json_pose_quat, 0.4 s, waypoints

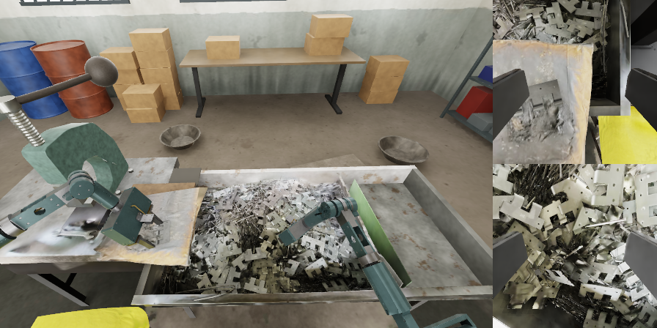R 543 -157 204, 29 22 -93, 60 -80 0, 80. L 487 318 313, 0 -40 -92, -100 0 0, 80. Base. Camera 104 0 957, 75 1 -66, 0 -100 -2
{"right": {"position": [0.543, -0.157, 0.204], "rotation": [0.060, -0.932, -0.310, -0.176], "gripper": 0.080}, "left": {"position": [0.487, 0.318, 0.313], "rotation": [0.146, 0.693, -0.692, 0.143], "gripper": 0.080}, "base": [0.000, 0.000, 0.000]}

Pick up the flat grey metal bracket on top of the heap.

{"right": {"position": [0.543, -0.158, 0.204], "rotation": [0.059, -0.932, -0.310, -0.175]}, "base": [0.020, -0.002, 0.000]}
